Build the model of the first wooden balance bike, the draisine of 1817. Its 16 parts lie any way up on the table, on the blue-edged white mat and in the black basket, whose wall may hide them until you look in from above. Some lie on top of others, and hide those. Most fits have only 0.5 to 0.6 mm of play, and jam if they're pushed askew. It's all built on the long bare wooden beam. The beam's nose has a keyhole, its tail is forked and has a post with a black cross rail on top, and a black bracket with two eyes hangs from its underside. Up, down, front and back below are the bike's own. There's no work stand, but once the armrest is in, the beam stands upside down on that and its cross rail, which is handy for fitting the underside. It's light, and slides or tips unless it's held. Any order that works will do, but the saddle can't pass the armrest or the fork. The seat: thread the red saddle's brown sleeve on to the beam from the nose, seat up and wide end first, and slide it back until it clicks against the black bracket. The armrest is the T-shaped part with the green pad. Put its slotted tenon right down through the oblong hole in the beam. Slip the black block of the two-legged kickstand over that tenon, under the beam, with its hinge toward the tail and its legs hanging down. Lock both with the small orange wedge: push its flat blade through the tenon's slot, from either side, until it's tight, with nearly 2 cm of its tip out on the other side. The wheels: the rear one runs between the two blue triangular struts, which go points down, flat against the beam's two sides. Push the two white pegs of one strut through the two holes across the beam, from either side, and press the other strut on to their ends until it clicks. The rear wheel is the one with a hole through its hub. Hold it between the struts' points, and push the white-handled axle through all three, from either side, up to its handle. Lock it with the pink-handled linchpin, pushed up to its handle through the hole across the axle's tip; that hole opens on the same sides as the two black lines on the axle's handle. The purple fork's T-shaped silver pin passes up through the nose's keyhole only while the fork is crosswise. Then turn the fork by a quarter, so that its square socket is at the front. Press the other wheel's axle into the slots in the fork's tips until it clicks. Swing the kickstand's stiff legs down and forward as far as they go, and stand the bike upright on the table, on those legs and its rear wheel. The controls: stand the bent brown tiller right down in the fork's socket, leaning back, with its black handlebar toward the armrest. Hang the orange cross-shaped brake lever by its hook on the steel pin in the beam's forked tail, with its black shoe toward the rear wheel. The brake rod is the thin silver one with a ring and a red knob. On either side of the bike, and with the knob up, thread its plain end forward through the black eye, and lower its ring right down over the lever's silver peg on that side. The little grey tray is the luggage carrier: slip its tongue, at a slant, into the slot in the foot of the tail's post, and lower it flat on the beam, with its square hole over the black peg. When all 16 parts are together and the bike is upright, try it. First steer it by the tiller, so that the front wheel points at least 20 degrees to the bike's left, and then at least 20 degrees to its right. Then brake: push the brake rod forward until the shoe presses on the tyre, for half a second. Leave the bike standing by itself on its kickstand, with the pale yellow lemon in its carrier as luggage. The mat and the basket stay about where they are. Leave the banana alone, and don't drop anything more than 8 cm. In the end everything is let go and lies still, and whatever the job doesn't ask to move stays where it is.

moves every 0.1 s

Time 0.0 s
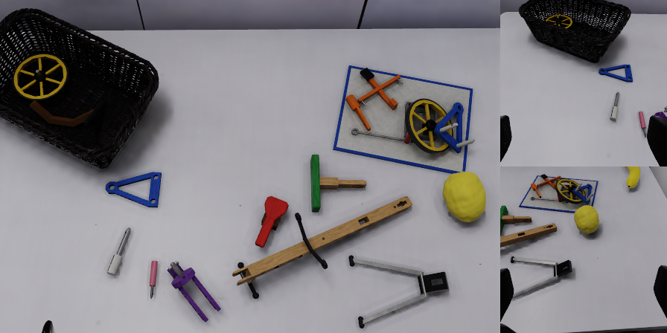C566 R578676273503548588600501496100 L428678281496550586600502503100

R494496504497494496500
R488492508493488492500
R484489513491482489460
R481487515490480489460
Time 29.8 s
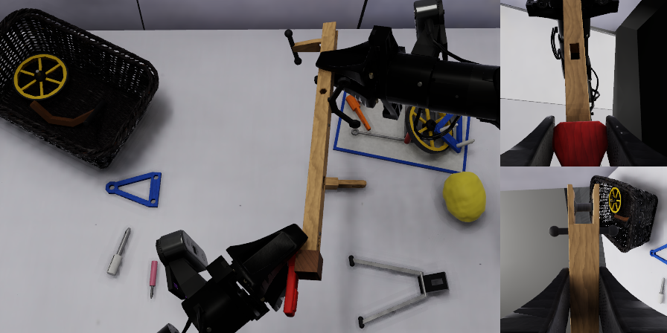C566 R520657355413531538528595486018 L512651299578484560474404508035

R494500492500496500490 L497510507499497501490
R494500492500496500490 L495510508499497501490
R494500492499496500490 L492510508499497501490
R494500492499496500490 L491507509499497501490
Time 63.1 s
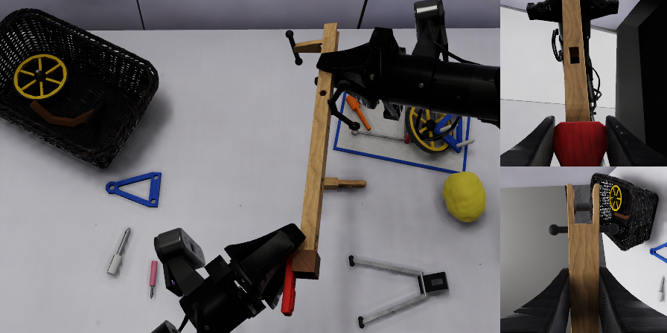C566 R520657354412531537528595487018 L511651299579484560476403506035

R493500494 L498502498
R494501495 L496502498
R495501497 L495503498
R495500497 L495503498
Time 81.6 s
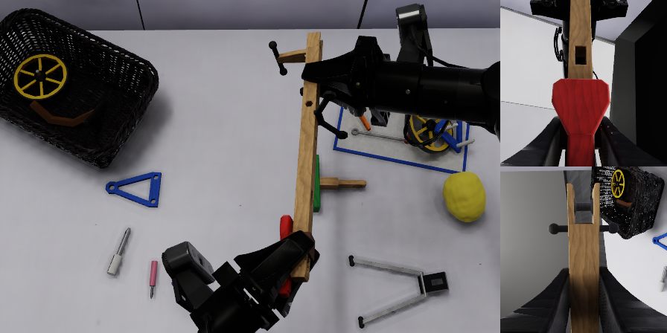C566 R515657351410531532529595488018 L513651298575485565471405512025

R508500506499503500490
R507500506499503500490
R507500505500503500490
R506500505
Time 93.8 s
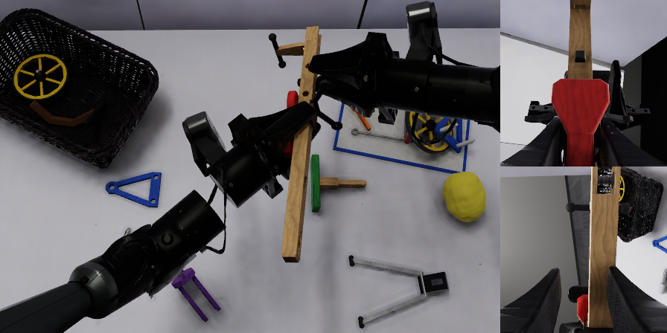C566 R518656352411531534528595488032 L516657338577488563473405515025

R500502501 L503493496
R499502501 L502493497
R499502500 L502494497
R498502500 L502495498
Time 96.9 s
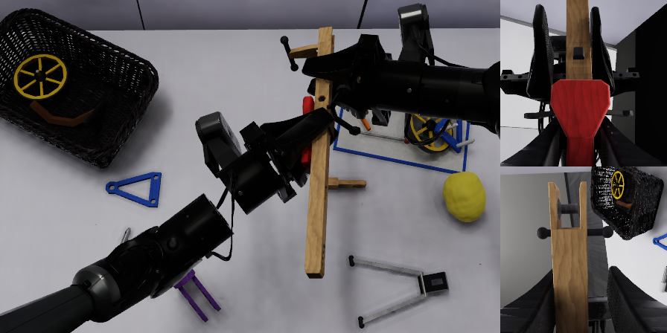C566 R516658352410531532528595487032 L520651333581481556471405510025

R505496501 L488516515494494502490
R505496501 L490515513494495502490
R505496501 L492514511495496502490
R504496501 L495512507496498502490
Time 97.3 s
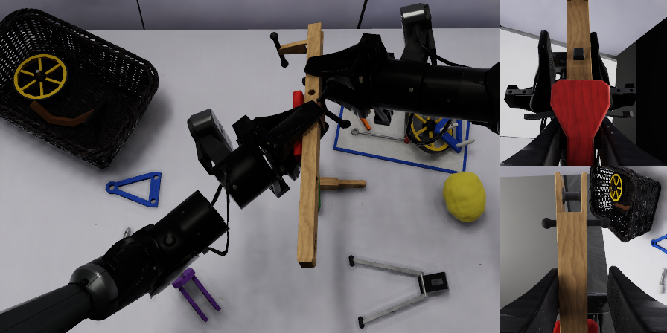C566 R517658352411531533528595487032 L517653336578484560471405511025

R502496500 L499509502
R500496499 L502507499
R499496499 L503505498
R499496499 L503503498
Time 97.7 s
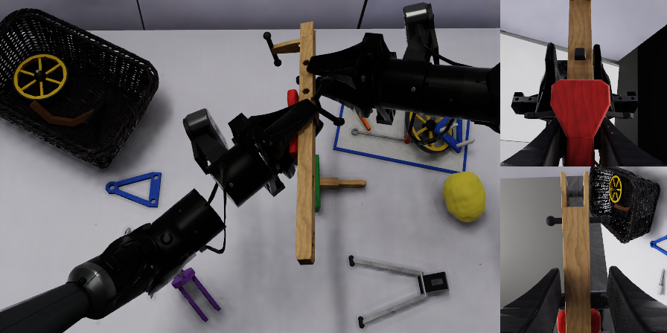C566 R517658353411531534529595487032 L516654337577485561472405512025

R499497499 L503503498
R499497499 L503502498
R499498499 L503501498
L502501499
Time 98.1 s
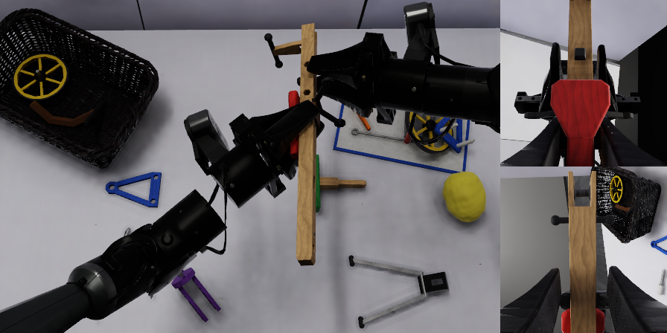C566 R517657352411531534528595487032 L517654337578485561472405513025

L501501499
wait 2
R509497497
R519495493
R527500492495501499500
R531507492491501498500
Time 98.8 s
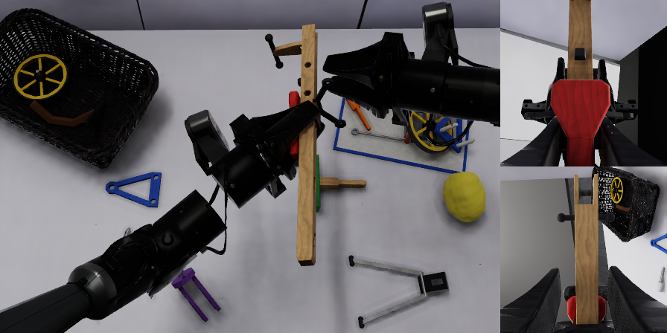C566 R523655351411531534528595485032 L517654337578486561472405513025

R522522496484503496500
R512532499480504495500
R505539501477505495500
R503544504476506495500
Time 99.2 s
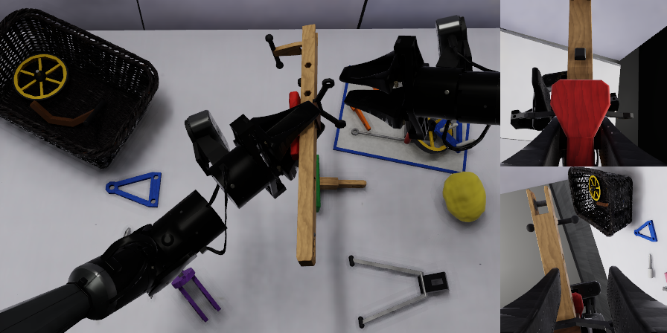C566 R528662350414540532529589466032 L517654337578486561472405513025

R502547505475507495500
R503548505476508494500
R502547504476508494500
R503547503477508493500
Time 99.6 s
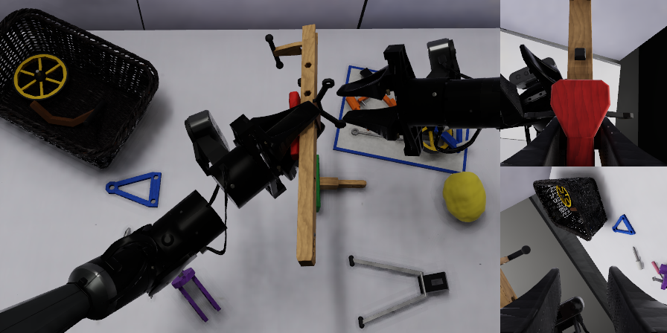C566 R529674351418551527529576442032 L517654337578486561472405513025

R503547502477509493500
R504547502478509493500
R504547501478510493500
R505547500478510492500
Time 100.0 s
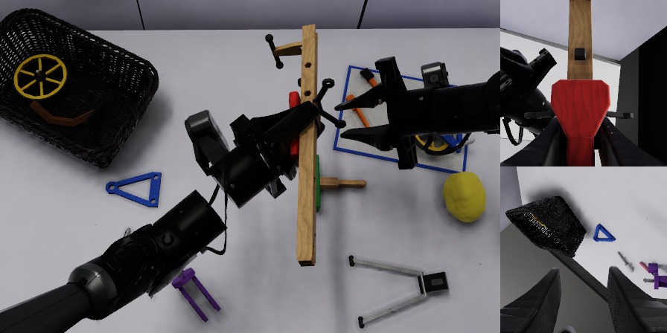C566 R530686351424562521526559423032 L517654337578486561472405513025

R506547498478511492500
R506547497478511491500
R507546497479511491500
R507547496479512491500
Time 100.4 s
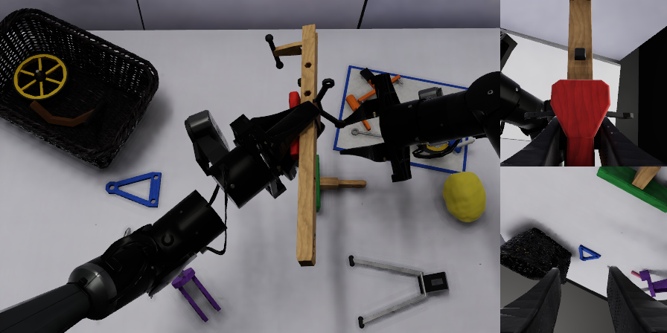C566 R532698350431571515520538409032 L517654337578486561472405513025

R507546495480512490500
R508544494481512490500
R506534495486508492500
R506531495487507493500
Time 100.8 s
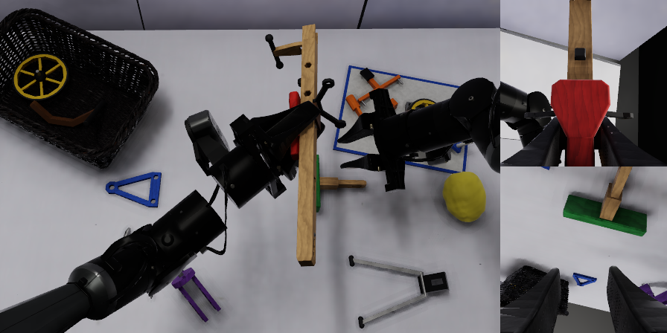C566 R534709349439578509511520403032 L517654337578486561472405513025

R505529495489507493500
R505528495489507494500
R504524496491506494500
R504522496492505495500
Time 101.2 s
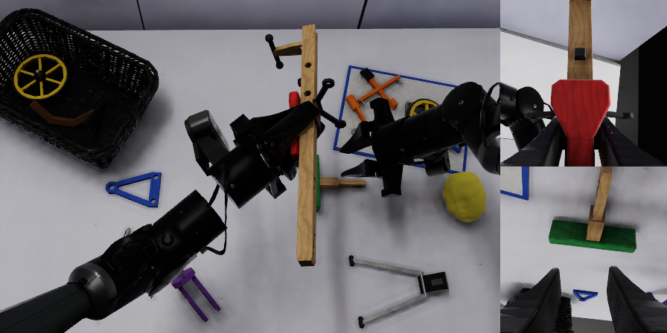C566 R535714348443582505504509401032 L517654337578486561472405513025

R504520496493504495500
R503518496494504496500
R503517496494503496500
R503518496494503496500
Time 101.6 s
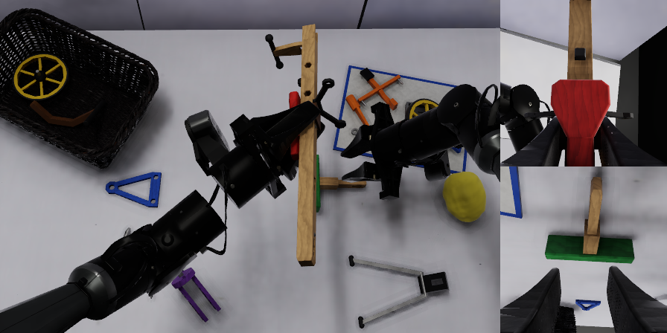C566 R536717348445584504501505400032 L517654337578486561472405513025

R503518496494503495500
R502515496496502496500
R501512498497501497500
R501509498
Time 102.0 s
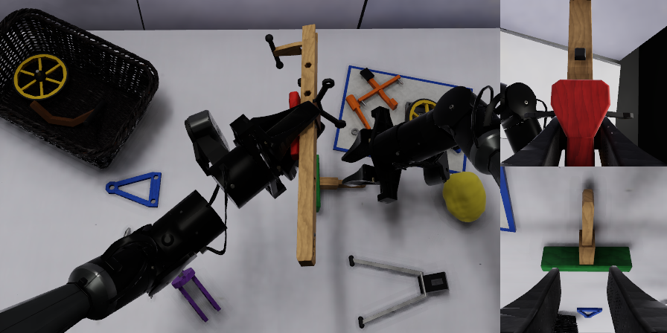C566 R536719347447585502498501400032 L517654337578486561472405513025

R501509498
R501508498
R501508498
R501507499
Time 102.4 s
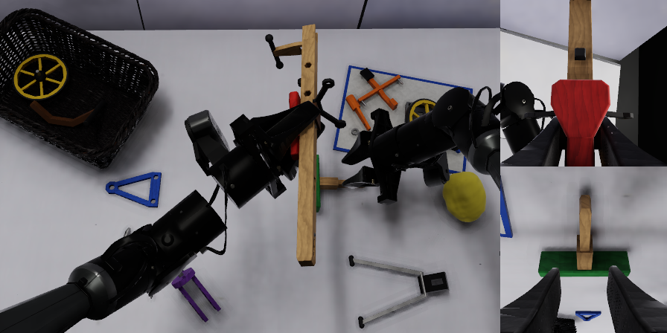C566 R536721347448585501499500400032 L517654337578486561472405513025

R500504499
hold
hold
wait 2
R496508500
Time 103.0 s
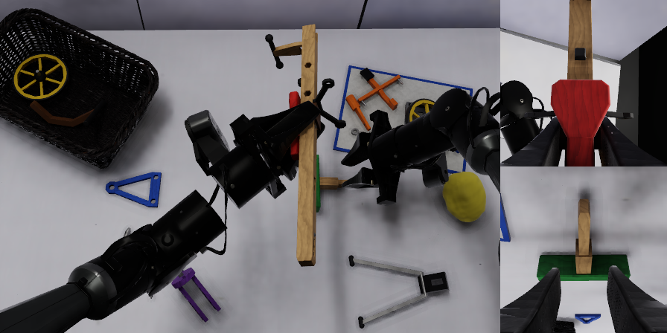C566 R536722347449586500499500400032 L517654337578486561472405513025

R492514500
R490517500
R490516499
R491513499
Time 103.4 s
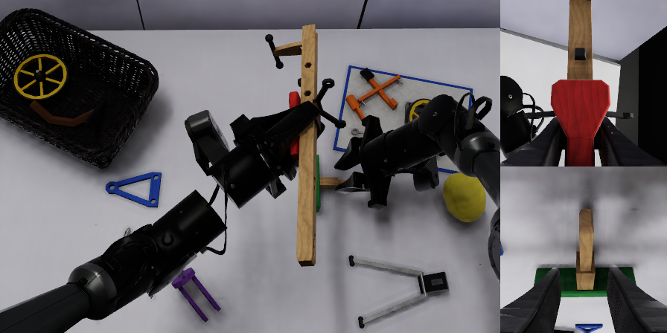C566 R534727347450586500498500400032 L517654337578486561472405513025

R492510499
R493508500
R494506500
R494506499
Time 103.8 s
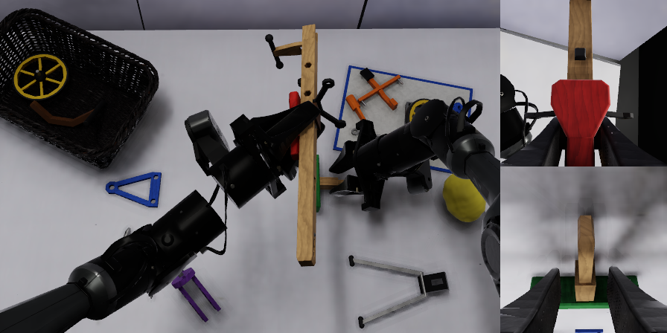C566 R532729347450586500498499400032 L517654337578486561472405513025

R494506500
R494506499
R496504499500500501468
R497502499500500501468
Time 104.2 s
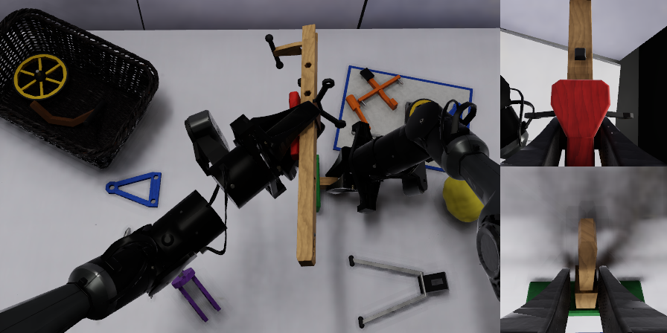C566 R531731347450586501498500400014 L517654337578486561472405513025

R498501499500500501483
R498501499500500501488
R498501499500500501488
R498500499500500501488
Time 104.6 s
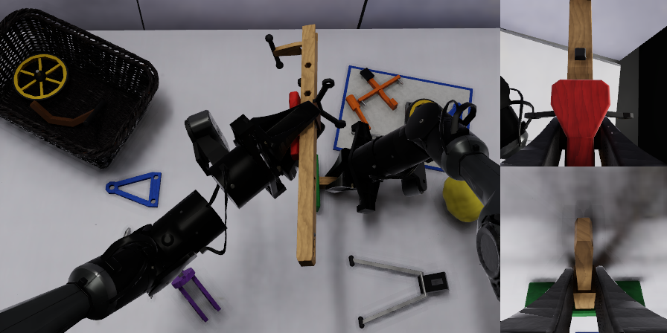C566 R531731347449586501498500400014 L517654337578486561472405513025

hold
hold
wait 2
R501490500
R501479501
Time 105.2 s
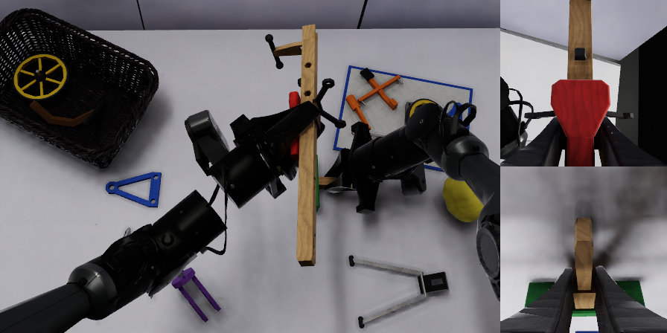C566 R531731347449586501498500400014 L517654337578486561472405513025

R495465503504501502490
R489453507509502503490
R481451513516504505490
R476457516519507506490
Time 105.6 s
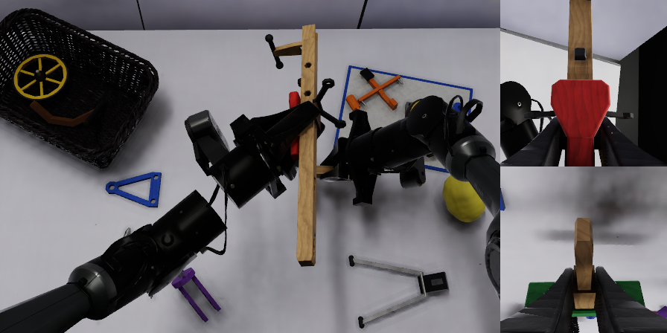C566 R527720348447584509496509400014 L517654337578486561472405513025

R477461519522510506490
R480461521524511505490
R486459520524512504490
R490458518524513503490
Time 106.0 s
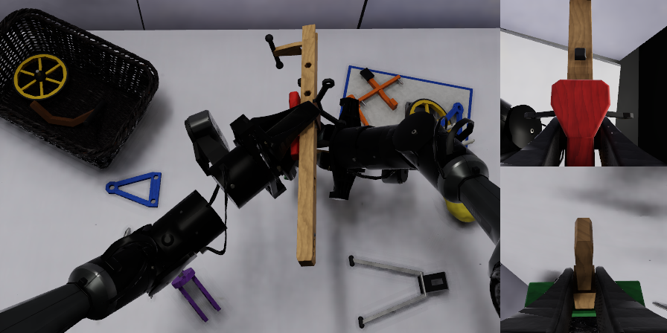C566 R520710353447576537483534407014 L517654337578486561472405513025

R497458515523514502490
R502458512522516501490
R510459508521517499490
R515460505520518497490
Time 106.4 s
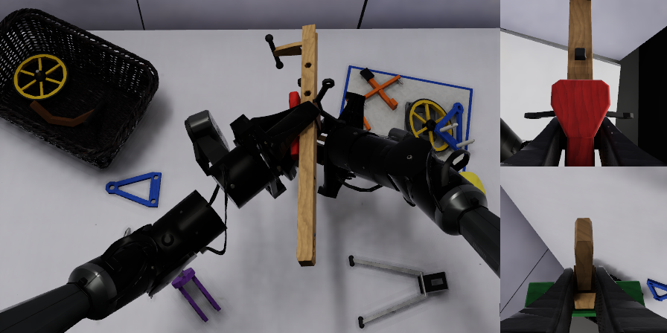C566 R520702355455568558471551419014 L517654337578486561472405513025

R517469499518516493490
R516478495516513489490
R505491491513504485490
R494500489511497482490
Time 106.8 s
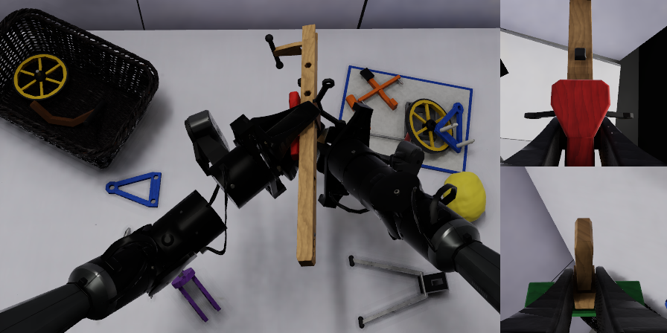C566 R523699352471563572472566430014 L517654337578486561472405513025

R487505487509491480490
R486508486509490480490
R487512486508489479490
R488513486508489479490
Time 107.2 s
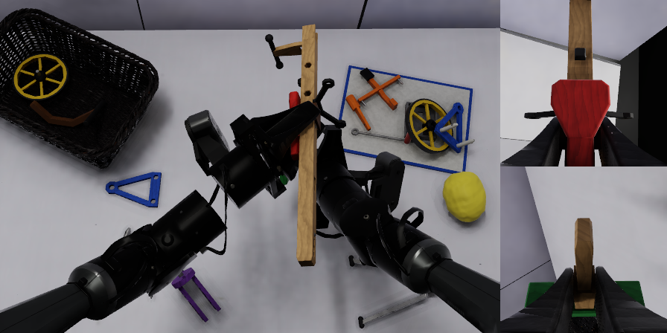C566 R518704346476565573495574433014 L517654337578486561472405513025

R489511486508488478490
R490510485508489478490
R491509485508489479490
R492509485508489479490
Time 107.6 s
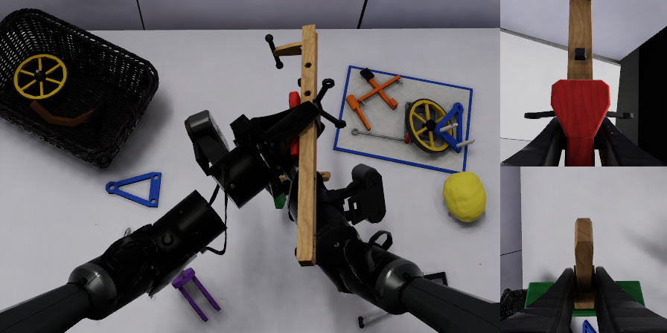C566 R514709339482565574523576439014 L517654337578486561472405513025

R493509485508489479490
R494508485508489479490
R494507485508489479490
R495506485508489479490
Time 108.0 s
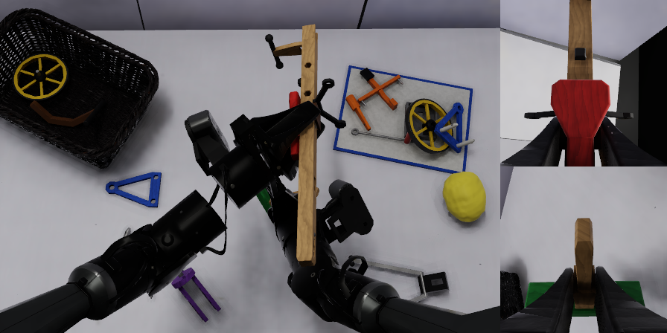C566 R511713333487565575548570448014 L517654337578486561472405513025

R496505485508489479490
R497504485508489479490
R498503485508489479490
R498503485508489479490
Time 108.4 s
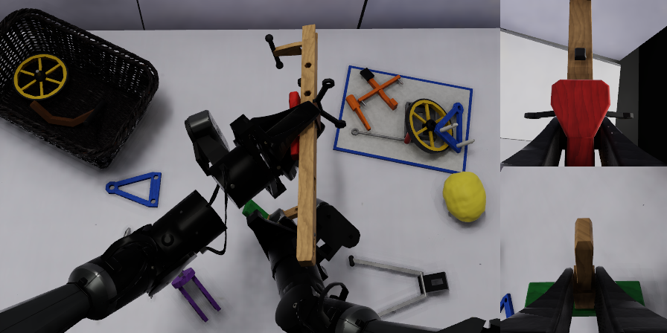C566 R509717326492562578573557462014 L517654337578486561472405513025

R498502485508489479490
R499501485508489479490
R499500485509489479490
R500499485509489479490
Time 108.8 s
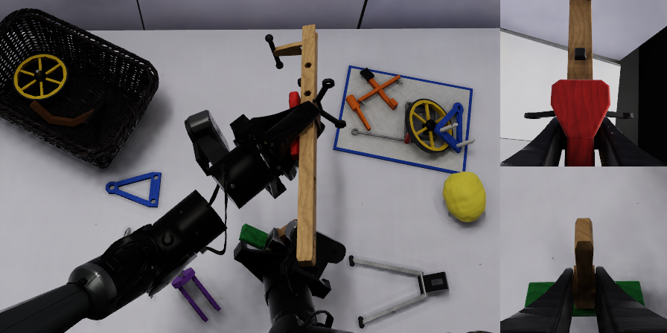C566 R508718320495559580587542474014 L517654337578486561472405513025

R500499486509489479490
R501498486509489480490
R501497492507493486490
R501496493507494488490
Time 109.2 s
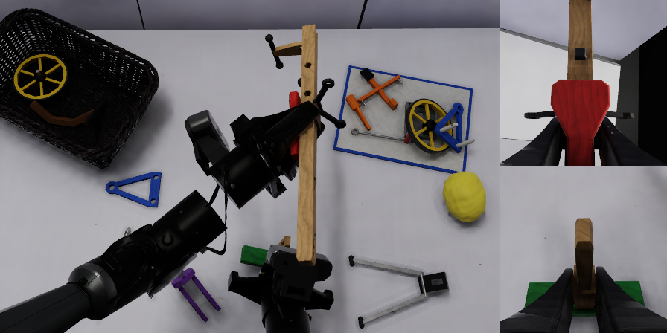C566 R508719315496555583596525488014 L517654337578486561472405513025

R501495494506494488490
R501495494507494488490
R501495497505496491490
R501495497505497492490
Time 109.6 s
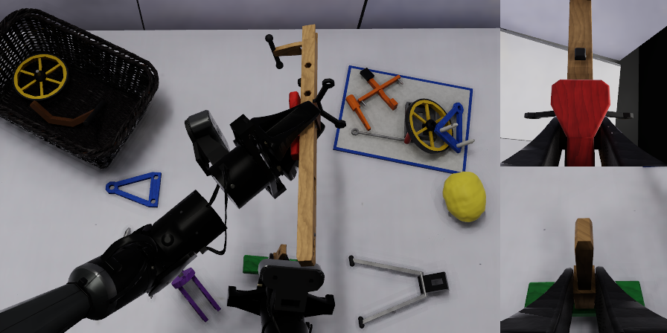C566 R508719312497552585599514495014 L517654337578486561472405513025

R501495496505496492490
R501496495506495491490
R501496495506495490490
R500495498505497493490
